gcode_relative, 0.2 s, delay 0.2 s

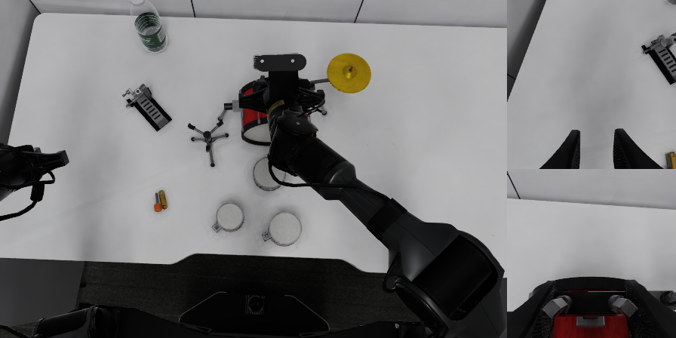R 457 -6 190, 77 9 -64, 12 -99 0, 46. L 264 386 256, 51 16 -85, 29 -96 -1, 22. Camera 100 16 864, 27 2 -96, 6 -100 0

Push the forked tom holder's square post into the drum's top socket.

T1 G91 G1 X0.0 Y-0.1 Z-4.7 A0.0 B0.0 C0.0 S1.0
T2 G91 G1 X0.0 Y0.0 Z0.0 A0.0 B0.0 C0.0 S22.3
